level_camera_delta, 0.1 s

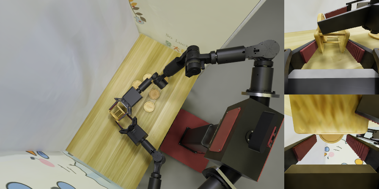R -183 1396 170, -71 26 -66, 68 0 -73, 84. L -142 1439 157, -64 38 67, 73 0 69, 75. Camera 1478, 0 98 21, 100 0 0

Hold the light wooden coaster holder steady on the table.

R501497501500500500501 L500500500500500500494
